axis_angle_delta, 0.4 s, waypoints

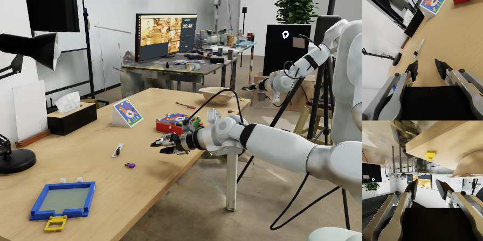R 495 -564 78, 73 -62 -30, 65 76 0, 49. L 592 292 46, 91 -11 -39, -36 -67 -65, 43. Camera 121 1120 484, 40 -86 -33, -91 -42 0

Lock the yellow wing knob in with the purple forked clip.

right position: 0.1 0.0 0.1; rotation: -0.54 -0.82 -0.19 0.1; gripper: 4.8
left position: 0.3 4.9 -1.6; rotation: -0.93 -0.03 0.36 25.4; gripper: 4.4
